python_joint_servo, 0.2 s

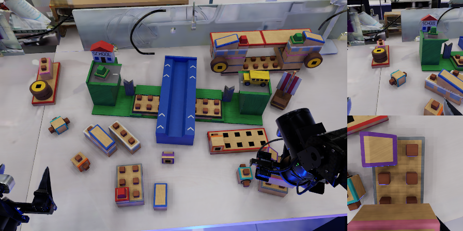R joints 15 74 50 -51 7 29, 254 -257 84, 24 -6 -97, -25 -97 0, 63. L joints 2 2 1 -3 5 3, 246 293 144, 99 -6 -12, -7 -100 -3, 88. Camera -2 0 710, 56 -2 -83, -2 -100 1
right.servo_j([0.261, 1.288, 0.879, -0.897, 0.131, 0.510])
right.gripper.move(0.063)
left.servo_j([0.032, 0.029, 0.015, -0.060, 0.094, 0.047])
left.gripper.move(0.088)

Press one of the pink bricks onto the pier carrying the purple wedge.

right.servo_j([0.262, 1.292, 0.854, -0.854, 0.143, 0.519])
right.gripper.move(0.023)
